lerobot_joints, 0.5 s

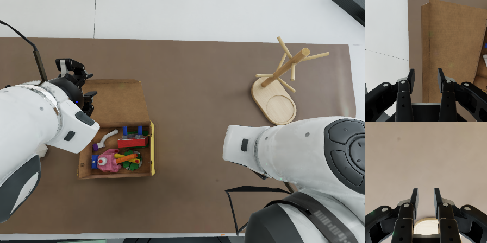R joints 19 -8 8 -114 1 107 -96, 459 -168 241, -1 0 -100, 84 55 0, 24. L joints -35 -7 10 -113 20 136 56, 621 221 305, 53 2 -85, -84 -4 -53, 41. Camera 462 0 751, 15 -2 -99, 1 -100 2
{"right_j1.pos": 18.6, "right_j2.pos": -8.2, "right_j3.pos": 7.6, "right_j4.pos": -114.0, "right_j5.pos": 1.1, "right_j6.pos": 106.5, "right_j7.pos": -96.4, "right_grip.pos": 28, "left_j1.pos": -34.7, "left_j2.pos": -7.3, "left_j3.pos": 10.0, "left_j4.pos": -113.5, "left_j5.pos": 19.7, "left_j6.pos": 135.9, "left_j7.pos": 55.8, "left_grip.pos": 47}

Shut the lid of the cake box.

{"right_j1.pos": 18.6, "right_j2.pos": -8.2, "right_j3.pos": 7.6, "right_j4.pos": -114.0, "right_j5.pos": 1.1, "right_j6.pos": 106.8, "right_j7.pos": -96.4, "right_grip.pos": 28, "left_j1.pos": -34.8, "left_j2.pos": -6.2, "left_j3.pos": 10.7, "left_j4.pos": -113.6, "left_j5.pos": 20.2, "left_j6.pos": 137.1, "left_j7.pos": 55.4, "left_grip.pos": 48}
